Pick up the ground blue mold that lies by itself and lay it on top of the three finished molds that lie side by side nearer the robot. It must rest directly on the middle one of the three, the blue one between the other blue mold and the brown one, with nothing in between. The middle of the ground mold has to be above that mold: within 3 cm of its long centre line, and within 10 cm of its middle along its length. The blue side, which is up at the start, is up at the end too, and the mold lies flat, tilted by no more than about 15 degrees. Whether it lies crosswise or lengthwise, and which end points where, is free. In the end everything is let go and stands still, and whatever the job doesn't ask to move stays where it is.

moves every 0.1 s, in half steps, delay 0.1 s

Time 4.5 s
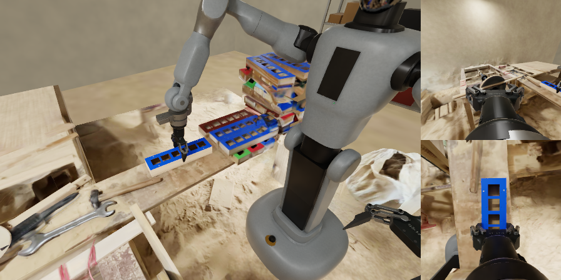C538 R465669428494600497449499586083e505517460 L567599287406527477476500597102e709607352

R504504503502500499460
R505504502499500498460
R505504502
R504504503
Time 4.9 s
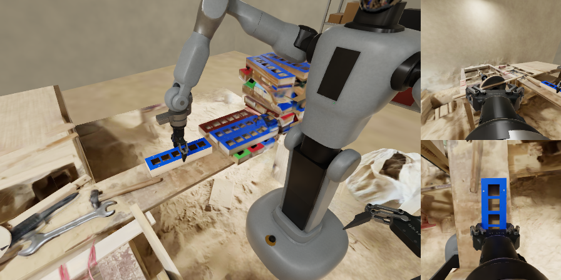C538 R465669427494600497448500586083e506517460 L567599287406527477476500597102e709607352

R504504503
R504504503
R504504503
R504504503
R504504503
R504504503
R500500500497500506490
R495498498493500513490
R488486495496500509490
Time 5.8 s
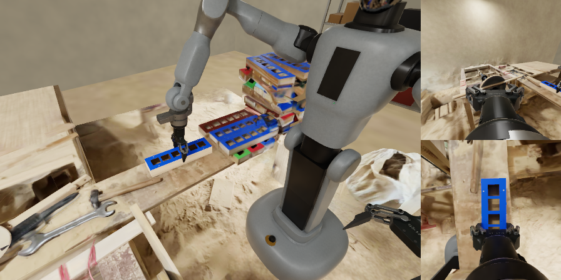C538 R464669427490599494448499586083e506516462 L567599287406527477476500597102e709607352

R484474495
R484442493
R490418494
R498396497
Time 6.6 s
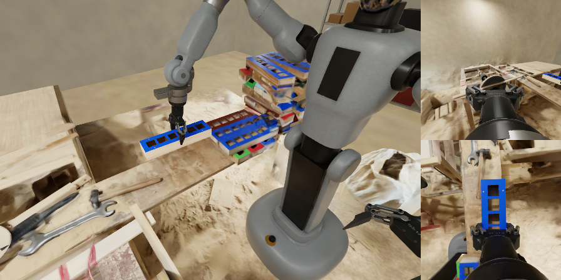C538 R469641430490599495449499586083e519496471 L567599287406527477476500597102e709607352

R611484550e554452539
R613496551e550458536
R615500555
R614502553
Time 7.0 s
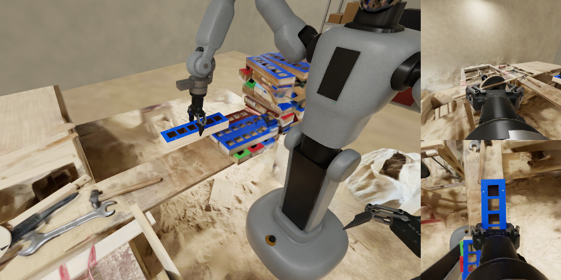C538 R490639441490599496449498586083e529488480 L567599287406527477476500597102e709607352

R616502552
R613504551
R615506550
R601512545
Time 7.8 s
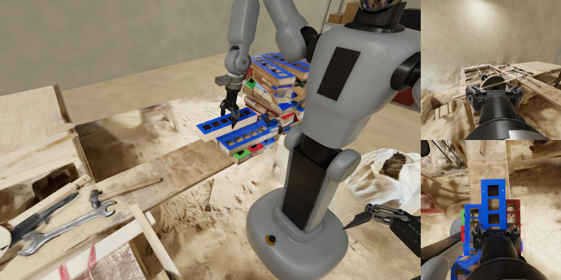C538 R523644458490599496448498586083e540484492 L567599287406527477476500597102e709607352

R518522504
R508512502
R504504500
R500502500
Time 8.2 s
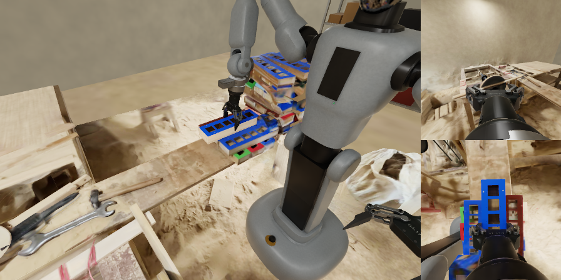C538 R525646458491599496449499586083e538487494 L567599287406527477476500597102e709607352

hold
R500502500500502500490
R500504500500506500490
R502506499
R502506499
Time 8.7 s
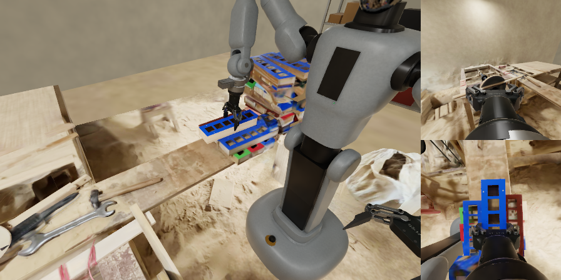C538 R525647458491599496451499587083e537487494 L567599287406527477476500597102e709607352

R502506499
R500506500
R500506500
R500506500
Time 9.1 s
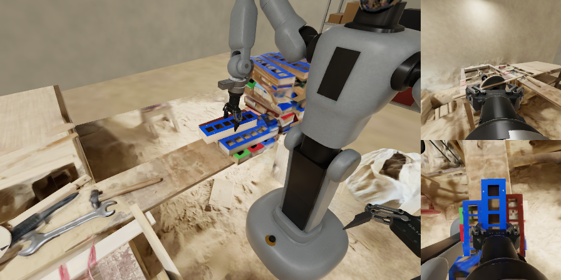C538 R526648458491599496451499587083e536488495 L567599287406527477476500597102e709607352

R500500500
hold
R500498500
hold
R500500500500500500520
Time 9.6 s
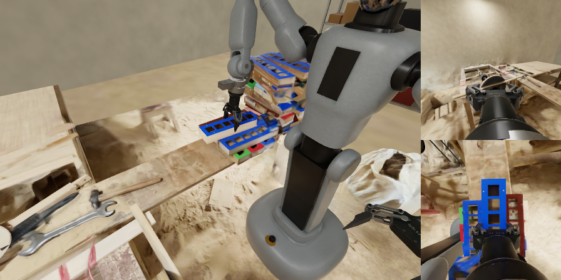C538 R525648458491599496451499587083e536488495 L567599287406527477476500597102e709607352

R502500499500500500520
R502500499500500500518
R500500500500500500507
hold
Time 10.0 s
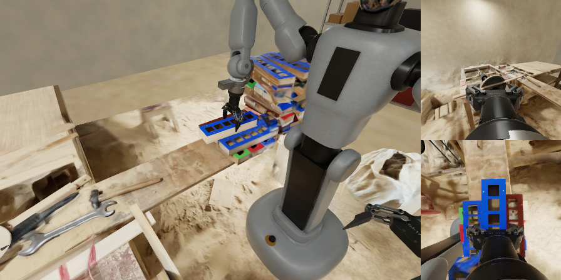C538 R525648458491599496451499587102e537488495 L567599287406527477476500597102e709607352

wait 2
R503484501
R502466499
R496440497
R494420497
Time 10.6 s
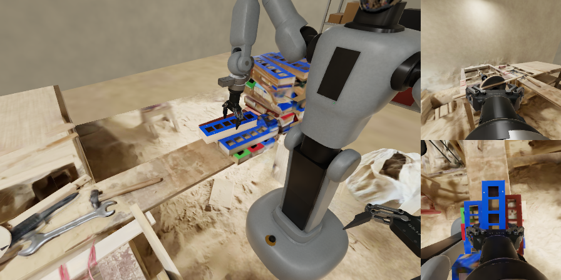C538 R526641458492600496451499587102e544482493 L567599287406527477476500597102e709607352

R478418489
R465426483
R461446480
R466464485
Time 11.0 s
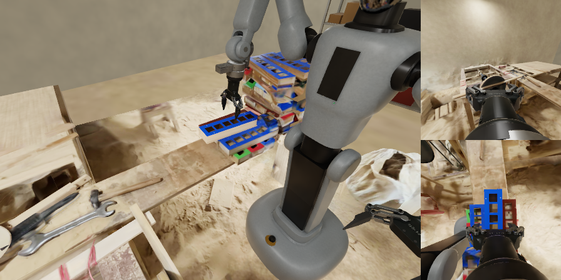C538 R521627455491600496452499588102e557474490 L567599287406527477476500597102e709607352

R483484491
R493494495e503494485
Re499494487
hold
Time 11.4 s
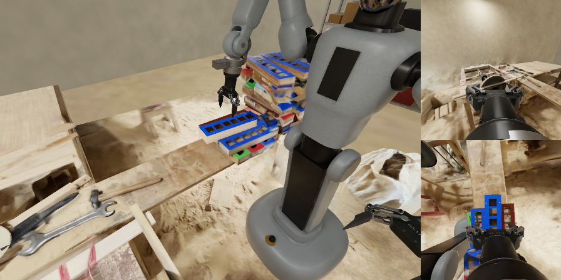C538 R519625454490599496451499587102e560472488 L567599287406527477476500597102e709607352

hold
hold
hold
hold
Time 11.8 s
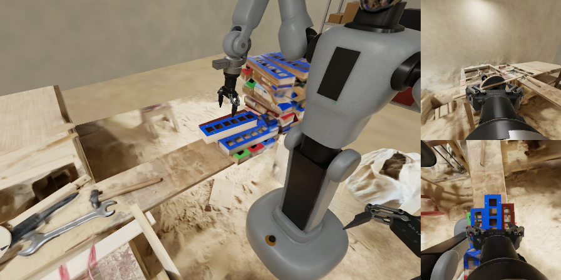C538 R519625454491599496451499587102e560472488 L567599287406527477476500597102e709607352

hold
hold
hold
hold
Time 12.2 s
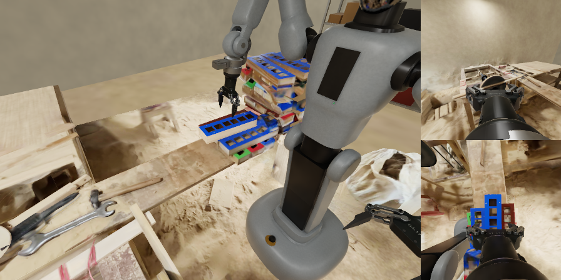C538 R519625454491599496451499587102e560472488 L567599287406527477476500597102e709607352

hold
hold
hold
hold
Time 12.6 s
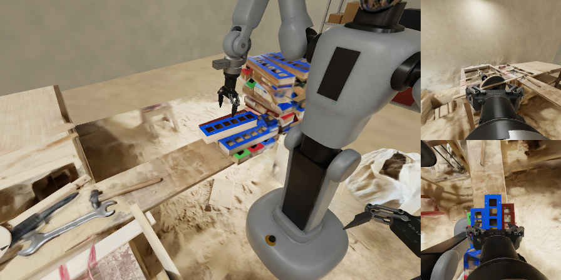C538 R519625454491599496451499587102e560472488 L567599287406527477476500597102e709607352

done
